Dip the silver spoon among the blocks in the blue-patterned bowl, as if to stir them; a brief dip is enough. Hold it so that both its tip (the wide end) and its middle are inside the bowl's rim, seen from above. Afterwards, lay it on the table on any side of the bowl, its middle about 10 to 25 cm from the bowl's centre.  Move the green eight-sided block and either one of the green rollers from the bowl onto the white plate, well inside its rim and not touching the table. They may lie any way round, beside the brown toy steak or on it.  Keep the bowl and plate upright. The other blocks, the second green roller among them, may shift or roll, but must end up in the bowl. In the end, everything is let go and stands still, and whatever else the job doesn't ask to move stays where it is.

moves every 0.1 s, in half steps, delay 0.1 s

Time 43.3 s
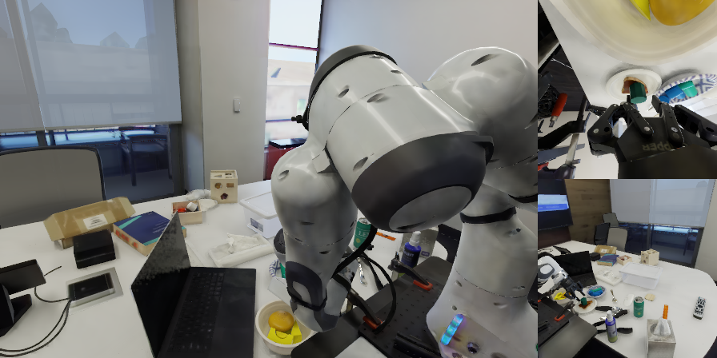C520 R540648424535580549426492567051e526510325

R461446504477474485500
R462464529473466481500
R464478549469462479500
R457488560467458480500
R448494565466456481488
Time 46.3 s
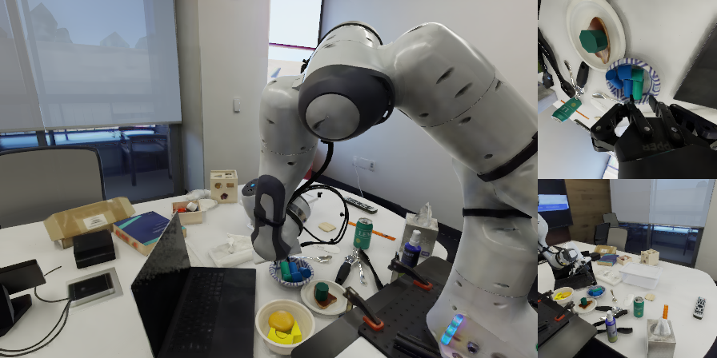C520 R515646451528590534405531498039e524499363

hold
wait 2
R500500500493502500500
R500500500484504500500
R498500501470508501500
R495494503459512501500
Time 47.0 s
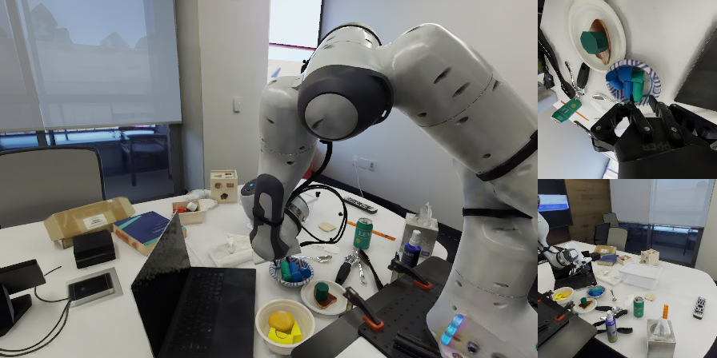C520 R515647450530590531405532498039e525499366

R491488505453514502500
R487484505449516504500
R487488501452514505500
R485496495454514504500
R488514488465510504500
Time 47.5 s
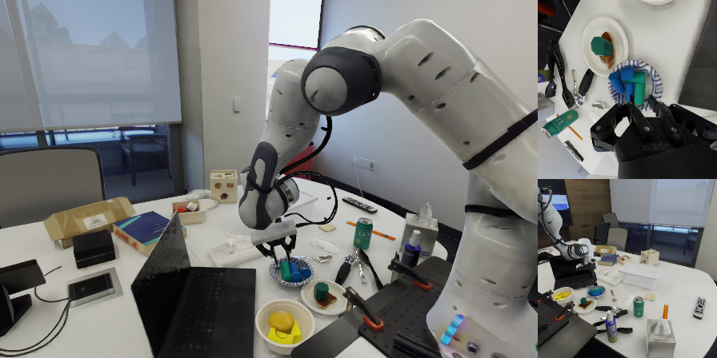C520 R516647453533594501406533496039e531496384

R493528483474508504500
R498542480486504504500
R502552480494504501500
R503552482
R502550487
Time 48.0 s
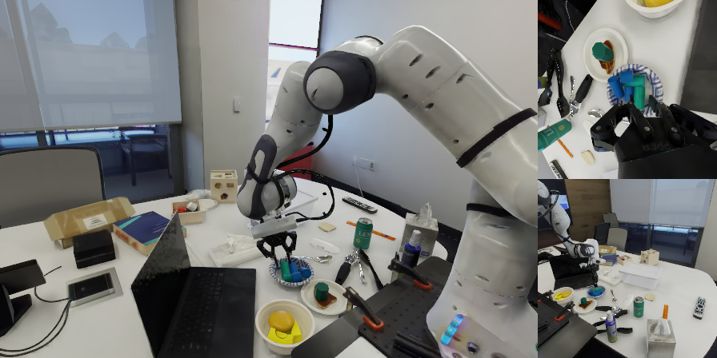C520 R517650451532594488405532495039e535498392

R500546493
R499542498
R499540498
R498540501
R496532500
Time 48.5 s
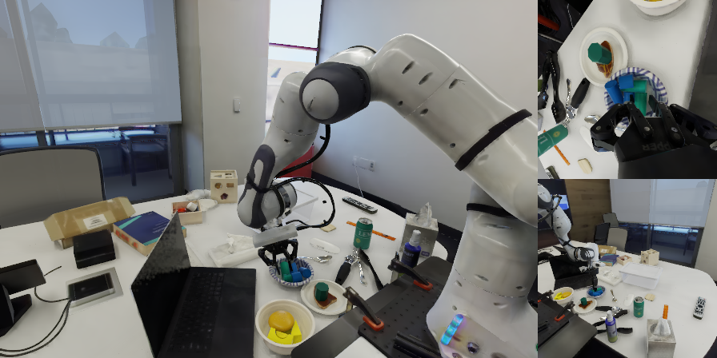C520 R519656449533593486406533495039e533502393

R494524501
R494518501
R494516501
R494516501503502505461
R497516502502500503461
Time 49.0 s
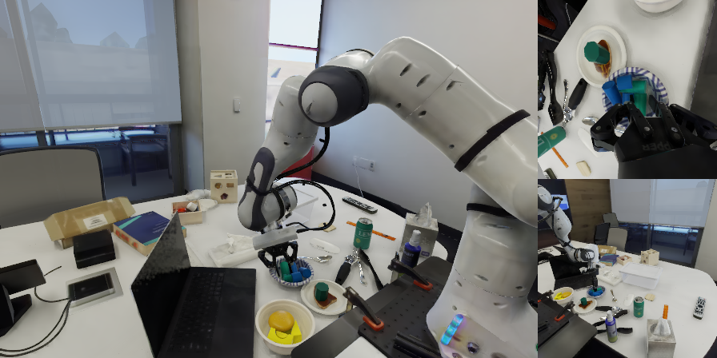C520 R518658449532594487405532495037e533503394

R501514502501500502465
R502512499501500502473
R502512499501500502473
R502512499501500502473
R502512499
R502512499
R502512499
R502512499
R500496500
R497480502
R493452504
R489424504
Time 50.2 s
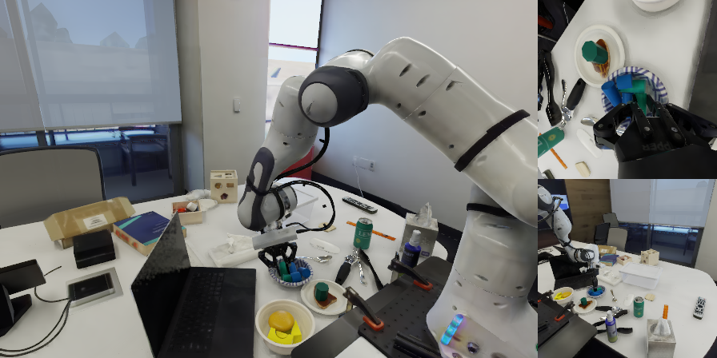C520 R518658450531594487405531496028e533502394

R487406505
R494396501
R507416491
R516440484498498492490
R523460480498498492490
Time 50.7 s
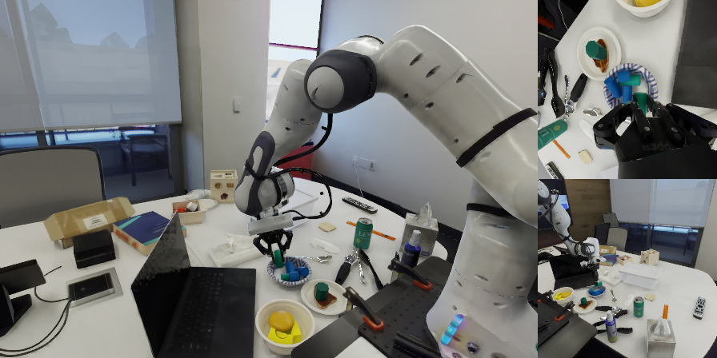C520 R512647453527595488404527497028e535497392

R526472480499498491490
R524474481499498491490
R521474485499498491490
R515474486499500494490
R508480490
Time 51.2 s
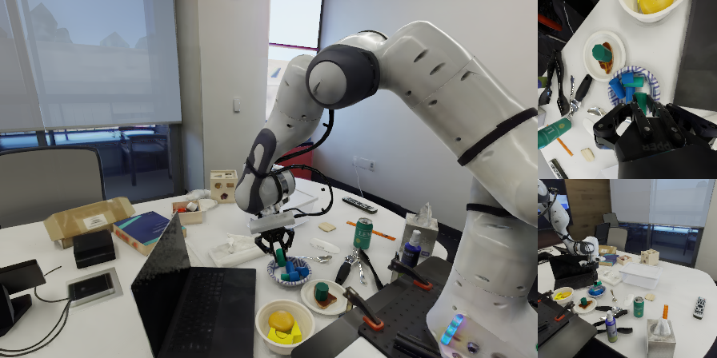C520 R515645451531594487405530495028e536495391

R506486494
R503494498
hold
R498504501
R498506501
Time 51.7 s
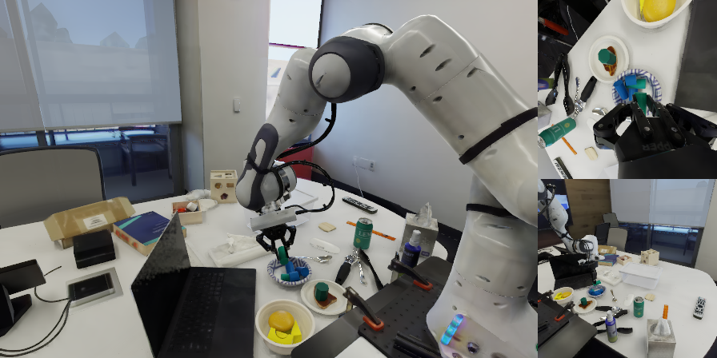C520 R516643450531594487405531495028e536492390

R497506502
R497506502
R497506502
R497506502
R497506502
R497506502
R497506502
R497504502
R497504502
R495502503
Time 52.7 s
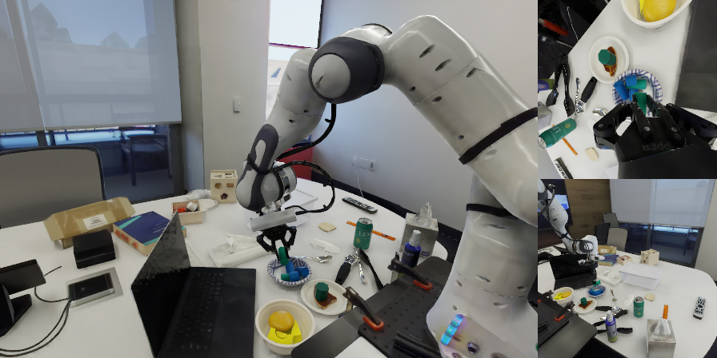C520 R516643450531594487405531496028e536493390

R496502505
R496502505
hold
hold
hold
hold
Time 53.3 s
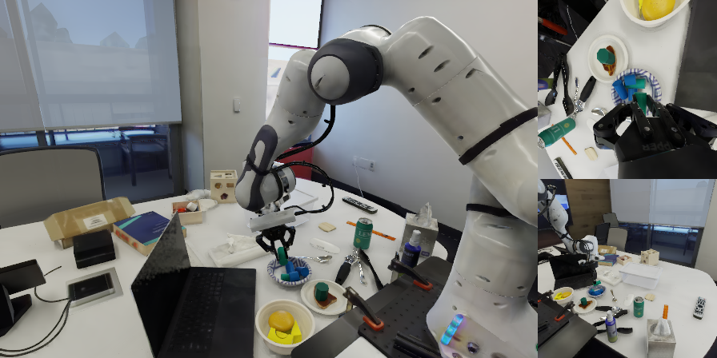C520 R515643451531594487405531496028e537492390

hold
R503484498
R505468497
R528460488496490509490
R551454477490482515490
R576456464487474521490
R589460454484470528490
R593468445483468531490
R592472439482466532490
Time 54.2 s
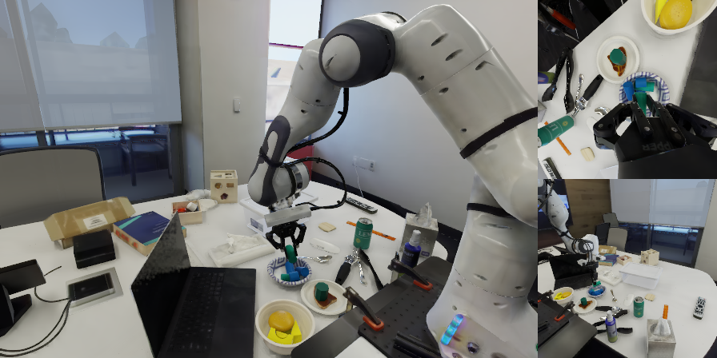C520 R524640449526595485404524484027e543486392

R589478438484466532490
R585482439484468532490
R582490442484468532490
R581496445486468531490
R581504448488468530490
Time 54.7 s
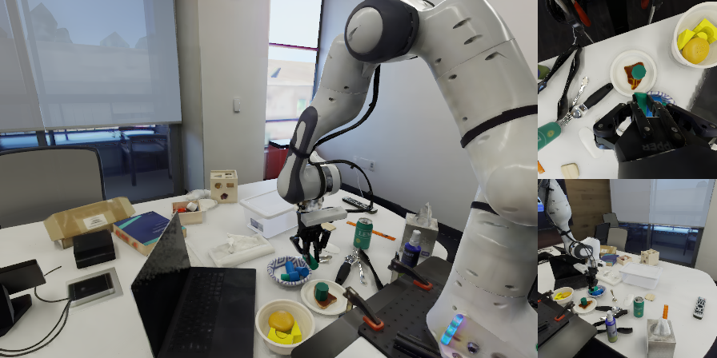C520 R542640440513596476407503462027e557478400

R582508450488468530490
R578516452489470529490
R574522456491472528490
R552516467496480521490
R537526476499484514490
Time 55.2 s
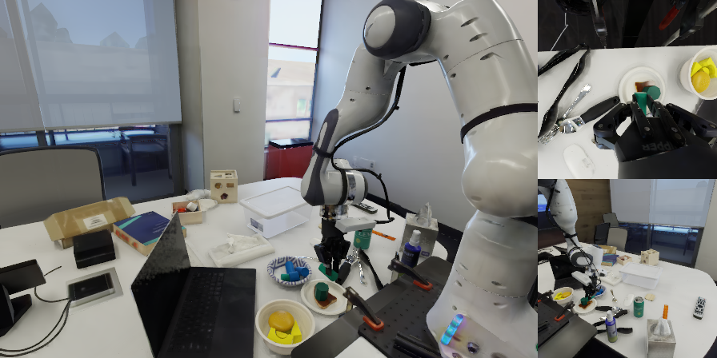C520 R554644433503595469415486449027e568477408

R523536480502488511490
R515538482502490508490
R512540486501492506490
R511536491502494503490
R506532499504496502490
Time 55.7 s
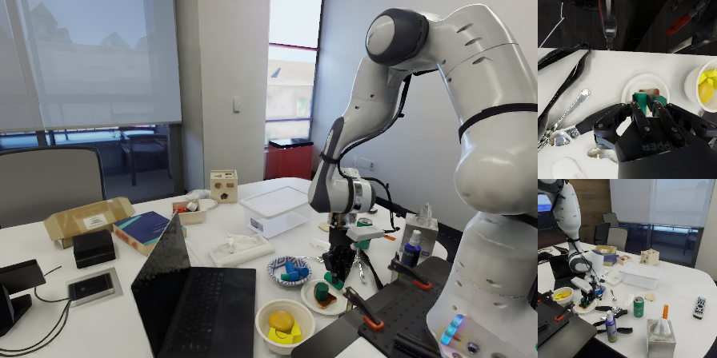C520 R558650430500594467419481445027e572481414

R504524502504496502490
R504520502
R505520504
R506516503
R506518503
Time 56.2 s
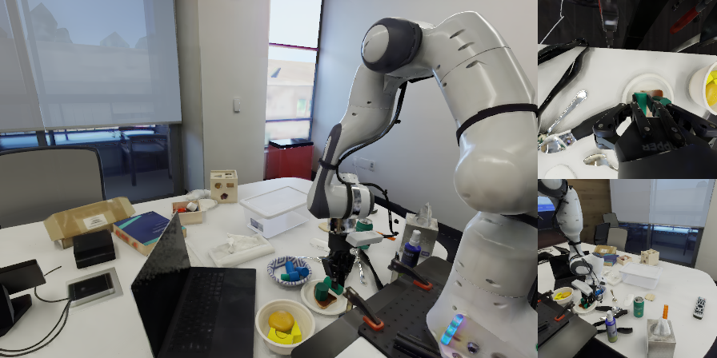C520 R558654430500594467419481445027e571485416

R506520503
R506518503
R507512500
R507508500
R507504500505498504514
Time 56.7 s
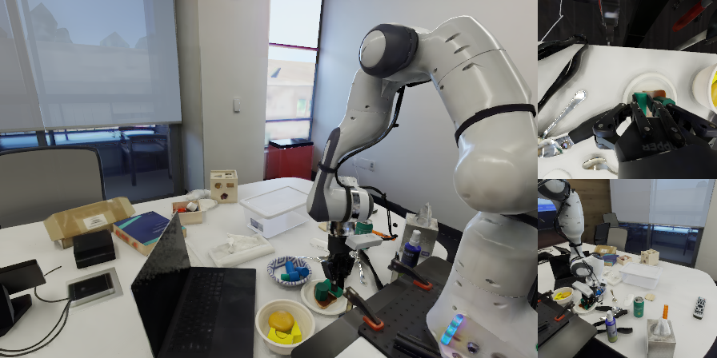C520 R558656430500594467419481445027e571487418

R506504503505498504510
R508502502504498502510
R509502499
R507500496
R504500495
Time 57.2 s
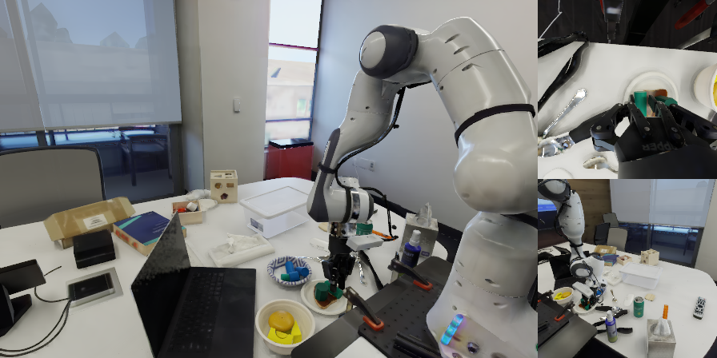C520 R558657431499595468420480444037e571487418

R504498495
R502498496
R501498497
hold
hold
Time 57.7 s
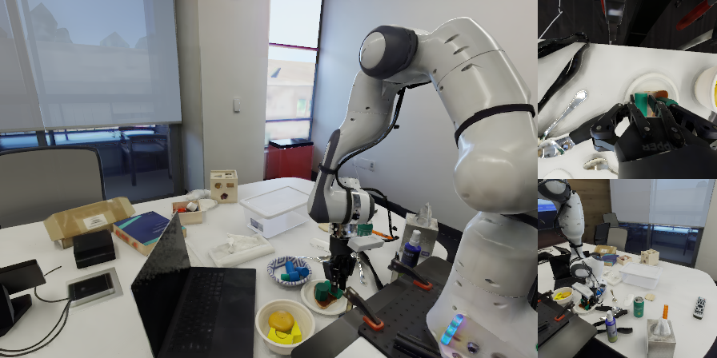C520 R559657430499595468420480444037e571487418

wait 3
R500482504
R502466511
R502440515
R506416518
R506398510
R506388503
R506386494
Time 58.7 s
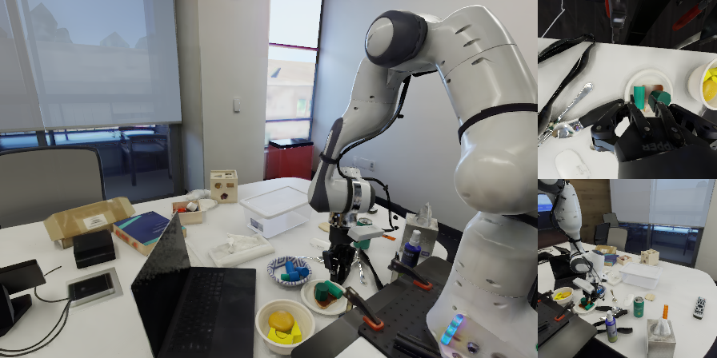C520 R558648434498596470420481443037e573480413

R507386489495502496500
R508396486495502496500
R511406487495502496500
R512424486495502496500
R513438487495502496500
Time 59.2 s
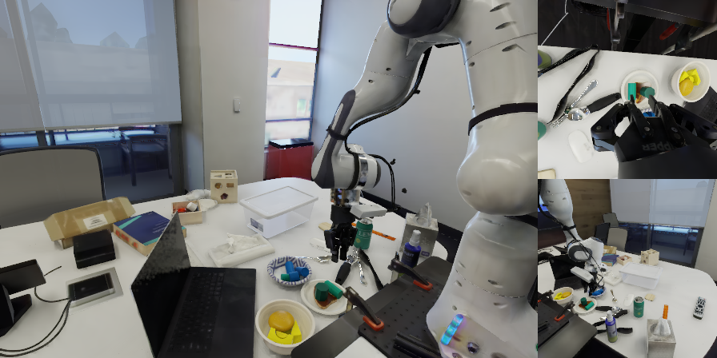C520 R557631435497596471421480442037e577468401

R513460487495504496500
R513474490494504494500
R513484490494502494500
R512488493494502494500
R510490494494502494500
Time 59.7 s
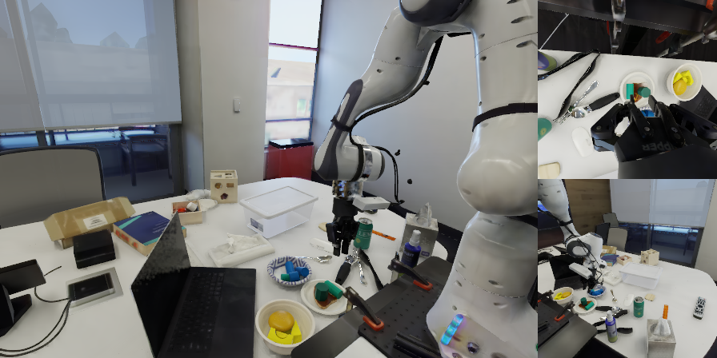C520 R558626434497596471421480442037e579464396

R510488494494502494500
R506490499497502495500
R503492501
R499494503
hold
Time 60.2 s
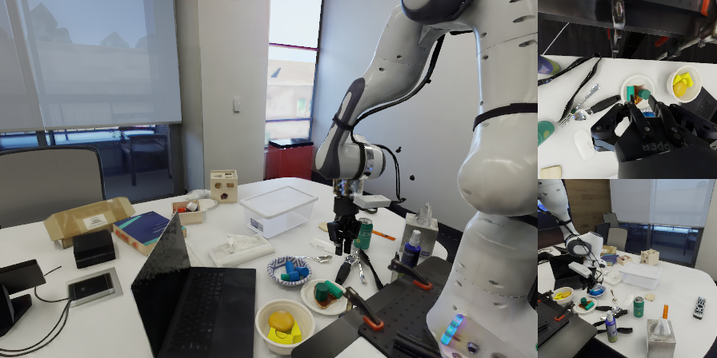C520 R559625433499595469420481443037e580463396

hold
hold
hold
hold
hold
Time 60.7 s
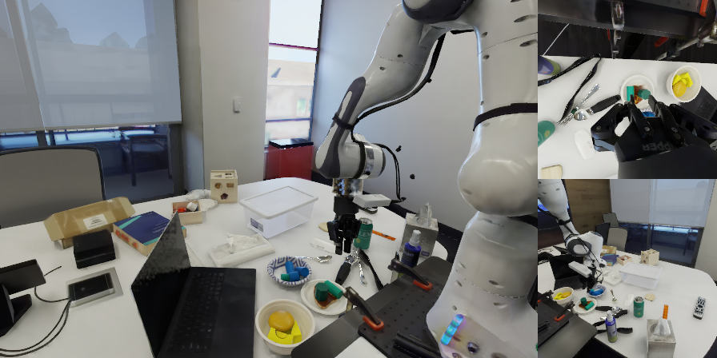C520 R559625433499595469420481443037e580463395

hold
hold
hold
hold
hold
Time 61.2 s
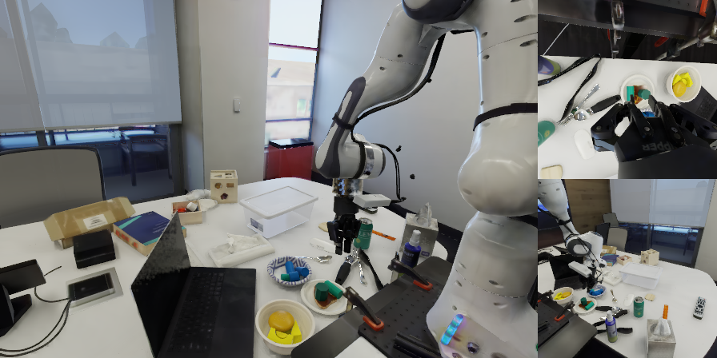C520 R559625433499595469420481443037e580463395

hold
hold
hold
hold
hold
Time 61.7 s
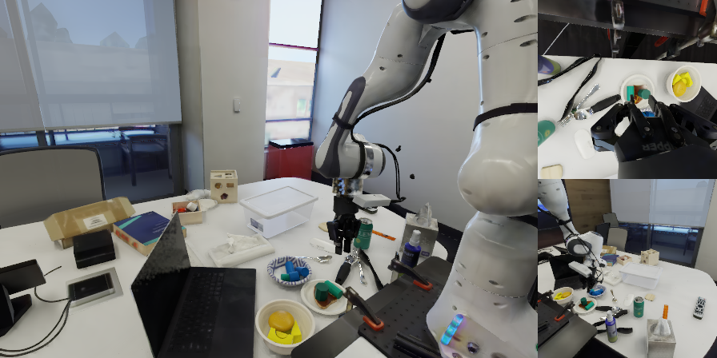C520 R559624434499595469420481443037e580463395

done
